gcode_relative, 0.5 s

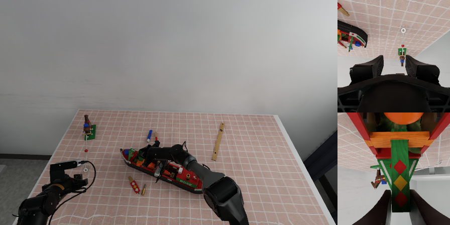R 434 118 117, 31 81 -50, -93 36 0, 18. L 254 342 219, 68 12 -73, -18 98 0, 42. Camera -43 -37 890, 70 2 -71, 3 -100 0

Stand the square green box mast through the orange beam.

T1 G91 G1 X0.0 Y-0.6 Z-11.6 A0.0 B0.0 C0.0 S0.0
T2 G91 G1 X0.0 Y0.0 Z0.0 A0.0 B0.0 C0.0 S42.9
